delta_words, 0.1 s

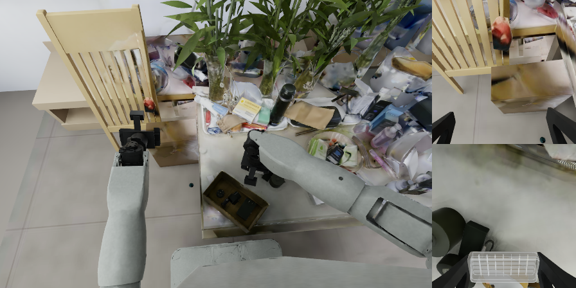R 174 837 297, 19 97 -14, -93 23 29, 61. L -276 713 409, -15 62 77, 99 14 8, 89. Base. Head -6 63. Camera 1324, 0 90 45, 100 -1 0

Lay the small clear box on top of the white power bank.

R right 1 up 5 near 1 tipaway 0 close 5 L right 0 tipaway 0 B500500500
